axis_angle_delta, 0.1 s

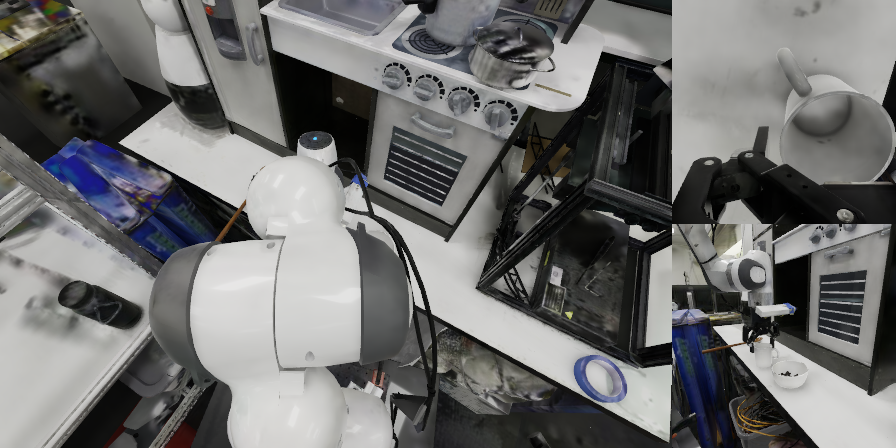R 475 125 63, 0 -1 -100, -99 13 0, 88. Camera 30 -37 857, 50 14 -86, 26 -97 0

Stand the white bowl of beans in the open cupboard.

position: -0.1 -0.2 3.5; rotation: 0.01 -0.13 -0.99 0.9; gripper: 8.8
